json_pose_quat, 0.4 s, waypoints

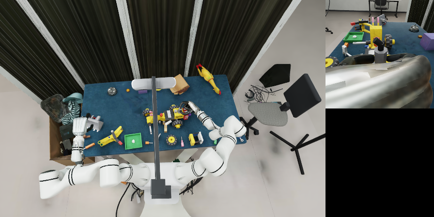R 446 -152 138, -2 98 -22, 100 3 2, 21, tips -5 92 119, -20 113 147, -18 82 83, -33 77 73, -53 77 67. L 355 431 241, 58 -34 -74, 81 12 58, 44, tips -4 87 143, 13 125 161, 19 77 104, 39 77 99, 54 76 80. Camera -154 7 1356, 45 -3 -89, -6 -100 0
{"right": {"position": [0.446, -0.152, 0.138], "rotation": [0.441, -0.540, -0.564, -0.442], "gripper": 0.021, "thumb": [-0.005, 0.092, 0.119], "index": [-0.020, 0.113, 0.147], "middle": [-0.018, 0.082, 0.083], "ring": [-0.033, 0.077, 0.073], "little": [-0.053, 0.077, 0.067]}, "left": {"position": [0.355, 0.431, 0.241], "rotation": [0.349, 0.659, 0.661, 0.087], "gripper": 0.044, "thumb": [-0.004, 0.087, 0.143], "index": [0.013, 0.125, 0.161], "middle": [0.019, 0.077, 0.104], "ring": [0.039, 0.077, 0.099], "little": [0.054, 0.076, 0.080]}}

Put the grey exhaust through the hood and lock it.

{"right": {"position": [0.445, -0.151, 0.133], "gripper": 0.000, "index": [-0.020, 0.112, 0.147]}, "left": {"position": [0.354, 0.431, 0.240], "rotation": [0.349, 0.660, 0.660, 0.087], "gripper": 0.050, "thumb": [-0.004, 0.088, 0.142], "index": [0.013, 0.124, 0.161]}}
